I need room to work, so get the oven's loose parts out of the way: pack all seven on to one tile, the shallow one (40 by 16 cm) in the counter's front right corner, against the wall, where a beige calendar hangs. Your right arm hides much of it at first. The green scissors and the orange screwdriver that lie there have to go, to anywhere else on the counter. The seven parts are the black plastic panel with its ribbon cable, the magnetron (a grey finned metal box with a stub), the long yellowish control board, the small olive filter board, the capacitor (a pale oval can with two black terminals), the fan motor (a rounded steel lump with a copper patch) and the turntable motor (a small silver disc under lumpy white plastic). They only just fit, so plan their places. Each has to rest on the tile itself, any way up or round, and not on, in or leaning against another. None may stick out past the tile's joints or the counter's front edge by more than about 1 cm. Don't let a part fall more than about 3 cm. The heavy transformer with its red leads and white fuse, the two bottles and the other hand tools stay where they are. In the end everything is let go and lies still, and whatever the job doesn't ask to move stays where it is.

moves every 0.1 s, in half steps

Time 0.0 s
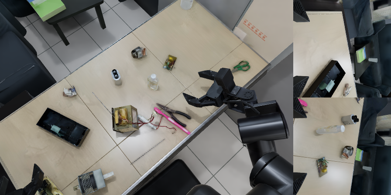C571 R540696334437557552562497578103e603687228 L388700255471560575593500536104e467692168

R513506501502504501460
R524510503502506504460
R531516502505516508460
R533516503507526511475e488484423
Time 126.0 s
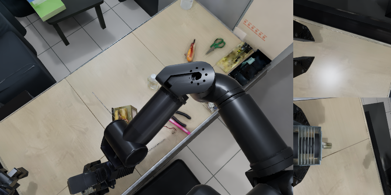C571 R444716240446582481466500594072e535626303 L391696245486598511559500581032e409622157

R500474500
R497448501
R490426501
R486408503501496505490e511462509
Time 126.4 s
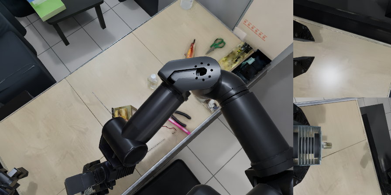C571 R445707240448583481466500594072e536621304 L391696245486598511559500581032e409622157

R489400503501494505490e512456507
R488394500499496506490
R488394500
R497396510500496504490
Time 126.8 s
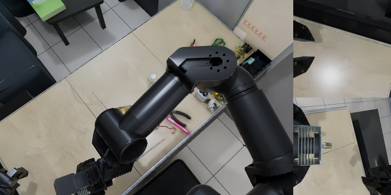C571 R445689239448583478463501593072e539612305 L391696245486598511559500581032e409622157

R504398516501496505490
R530416539502496504490
R553432555501496503490
R571462572501498503490
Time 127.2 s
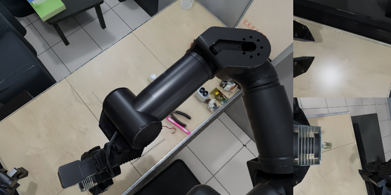C571 R454676248449583477459501591072e551604309 L391696245486598511559500581032e409622157

R576482575500496504490
R582494577501496503490
R582494574501496503490
R582494574
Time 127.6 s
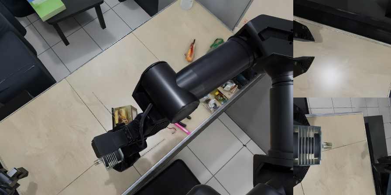C571 R472676264450583475456500590072e575605313 L391696245486598511559500581032e409622157

R583496575498498503490
R583496575498496503490e626506479
R583496575e620506471
R581494576502498501490
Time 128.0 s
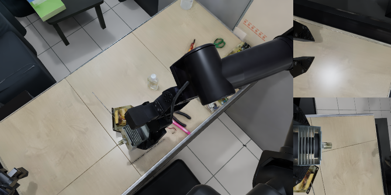C571 R490677279451583473453501588072e601608309 L391696245486598511559500581032e409622157

R581496576501496503490
R582496574
R584498573499498502490
R584498573
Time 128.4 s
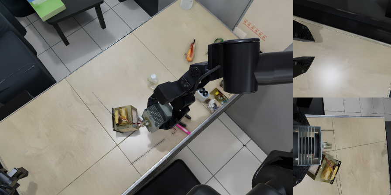C571 R508677294451582471449500586072e620613299 L391696245486598511559500581032e409622157

R582498577499498502490
R584500578499498502490
R585502576499498502490
R585502576499498502490
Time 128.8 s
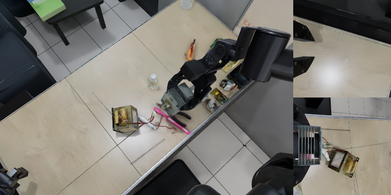C571 R526678310452582469446500584072e631618289 L391696245486598511559500581032e409622157

R585500576499496502490
R586500579
R585502581502498501490
R584502578
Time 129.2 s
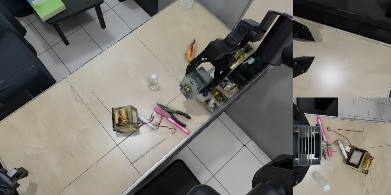C571 R544679325453582467443500582072e634619285 L391696245486598511559500581032e409622157

R584502578500498500490
R586504579499496502490
R583506580
R571528568500498500490
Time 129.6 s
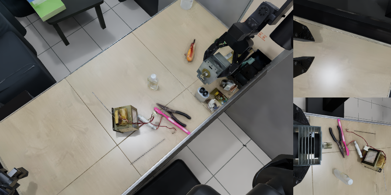C571 R562681341454582466440500580072e631619288 L391696245486598511559500581032e409622157

R560550556
R536570533500496500490
R519582518
R504576505498496499490
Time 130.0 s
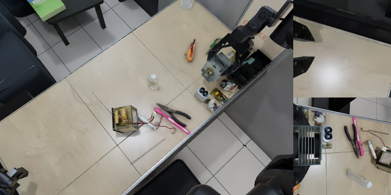C571 R569696347455582465438499579072e625621295 L391696245486598511559500581032e409622157

R503566499
R497544501
R500530500499498502490
R496510502
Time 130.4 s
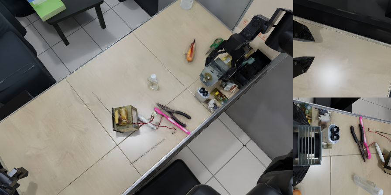C571 R570705346456582464437501578072e621623298 L391696245486598511559500581033e409622157

R496502502
R493494503
R493494503
R493494503
R493492503
R495494504
R495494504
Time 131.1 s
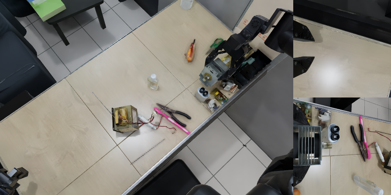C571 R569705347456582464437500578072e621623298 L391696245486598511559500581033e409622157

hold
hold
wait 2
R500510500
R500520500
